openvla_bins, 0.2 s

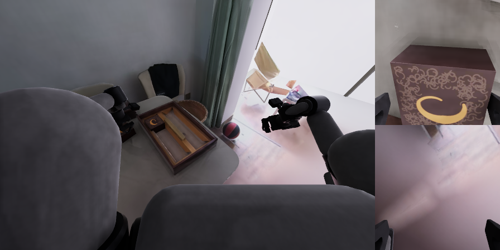R 421 8 624, 17 29 94, 97 -20 -11, 89. L -339 9 668, -14 60 78, 76 57 -30, 89. Base. Camera 543, 0 -70 -72

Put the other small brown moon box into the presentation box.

128 128 128 128 128 128 252 127 126 130 127 131 126 255 128 128 128
